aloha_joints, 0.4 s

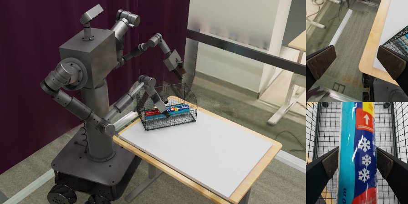R joints 141 -120 -119 -76 7 84 26, 362 134 40, 40 29 -87, 60 -80 1, 57. L joints 93 113 -86 -137 7 94 -12, 373 432 148, 58 -1 -81, 0 -100 1, 78. Camera 857 -1477 1270, -28 78 -56, 94 34 0
[1.623, 1.969, -1.493, -2.384, 0.130, 1.643, -0.217, 1.00, 2.459, -2.092, -2.079, -1.322, 0.127, 1.470, 0.461, 0.73]

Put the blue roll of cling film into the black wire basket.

[1.623, 1.969, -1.493, -2.384, 0.130, 1.643, -0.217, 1.00, 2.478, -2.073, -2.108, -1.311, 0.158, 1.458, 0.495, 0.20]
